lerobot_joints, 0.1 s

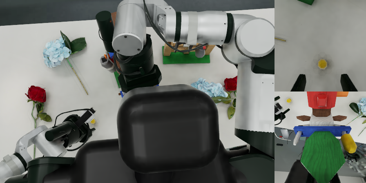R joints -118 -38 76 -91 -124 97 -20, 235 -4 410, -41 -10 -91, 23 -97 0, 20. L joints -3 64 -43 -113 31 25 90, 191 225 60, 32 -39 -86, -78 -63 0, 58. Camera 60 26 1192, 22 -2 -98, -8 -100 0
{"right_j1.pos": -117.9, "right_j2.pos": -38.5, "right_j3.pos": 75.6, "right_j4.pos": -91.3, "right_j5.pos": -124.3, "right_j6.pos": 96.9, "right_j7.pos": -19.9, "right_grip.pos": 23, "left_j1.pos": -3.4, "left_j2.pos": 63.8, "left_j3.pos": -42.9, "left_j4.pos": -112.6, "left_j5.pos": 30.9, "left_j6.pos": 24.8, "left_j7.pos": 90.0, "left_grip.pos": 67}

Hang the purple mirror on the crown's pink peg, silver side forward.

{"right_j1.pos": -117.8, "right_j2.pos": -38.2, "right_j3.pos": 75.8, "right_j4.pos": -90.7, "right_j5.pos": -124.2, "right_j6.pos": 97.2, "right_j7.pos": -20.3, "right_grip.pos": 0, "left_j1.pos": -3.4, "left_j2.pos": 63.8, "left_j3.pos": -42.9, "left_j4.pos": -112.6, "left_j5.pos": 30.9, "left_j6.pos": 24.8, "left_j7.pos": 90.0, "left_grip.pos": 67}
